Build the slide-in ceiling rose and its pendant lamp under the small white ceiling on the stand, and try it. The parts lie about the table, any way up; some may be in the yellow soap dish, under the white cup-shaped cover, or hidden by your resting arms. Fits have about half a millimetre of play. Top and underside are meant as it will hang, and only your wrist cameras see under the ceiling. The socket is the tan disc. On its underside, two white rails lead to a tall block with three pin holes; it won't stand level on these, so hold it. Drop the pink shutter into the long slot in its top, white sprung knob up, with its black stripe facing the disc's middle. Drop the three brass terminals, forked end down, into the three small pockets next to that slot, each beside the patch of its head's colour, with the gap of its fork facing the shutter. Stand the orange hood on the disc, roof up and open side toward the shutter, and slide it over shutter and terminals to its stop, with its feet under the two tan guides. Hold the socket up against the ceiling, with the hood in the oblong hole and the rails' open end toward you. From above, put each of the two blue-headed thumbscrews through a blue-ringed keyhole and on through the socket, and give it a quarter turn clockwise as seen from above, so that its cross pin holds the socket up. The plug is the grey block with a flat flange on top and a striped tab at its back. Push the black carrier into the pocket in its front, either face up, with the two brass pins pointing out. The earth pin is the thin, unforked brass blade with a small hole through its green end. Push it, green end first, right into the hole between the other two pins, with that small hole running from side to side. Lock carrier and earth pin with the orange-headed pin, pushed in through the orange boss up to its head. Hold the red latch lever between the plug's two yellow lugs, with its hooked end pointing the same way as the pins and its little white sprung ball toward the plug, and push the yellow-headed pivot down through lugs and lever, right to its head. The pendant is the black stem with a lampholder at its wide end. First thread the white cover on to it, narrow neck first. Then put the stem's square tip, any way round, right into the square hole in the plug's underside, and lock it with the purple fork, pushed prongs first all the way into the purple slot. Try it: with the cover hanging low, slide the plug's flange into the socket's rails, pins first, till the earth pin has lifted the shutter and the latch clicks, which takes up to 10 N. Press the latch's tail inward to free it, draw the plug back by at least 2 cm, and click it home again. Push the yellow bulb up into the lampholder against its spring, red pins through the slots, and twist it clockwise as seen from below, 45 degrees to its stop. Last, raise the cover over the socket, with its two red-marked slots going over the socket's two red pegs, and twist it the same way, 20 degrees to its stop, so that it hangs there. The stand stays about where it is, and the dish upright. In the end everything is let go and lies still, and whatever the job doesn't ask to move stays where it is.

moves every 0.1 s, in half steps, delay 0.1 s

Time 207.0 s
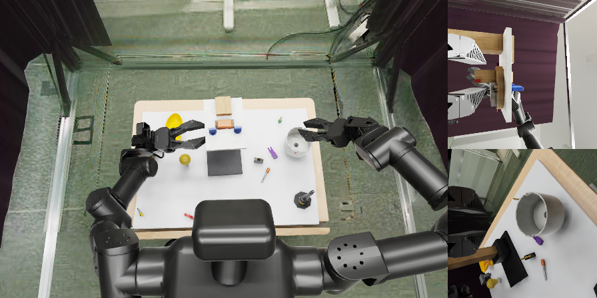C571 R571785370438569537446497416032e635700275 L486768357593464509509500400041e420757281

R530538520501488498500 L501508498
R528536521502486496500 L501508498
R525534527502480496500 L499508497
R531538529502482496500 L499508497
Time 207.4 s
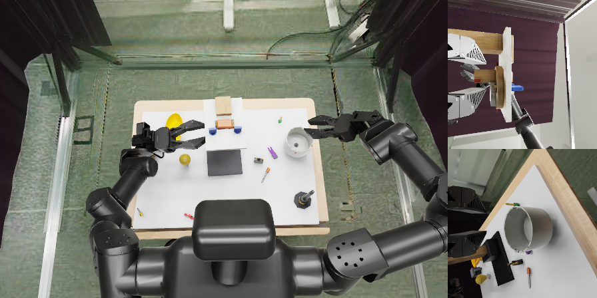C571 R578792375435570529458498409032e631705283 L486768357593464509509500400041e420757281

R524532524501486498500e473536536 L501508498
R515522516501492498500e482528520 L501508498
R501518513 L501508498
R494518508503498499500 L502506496
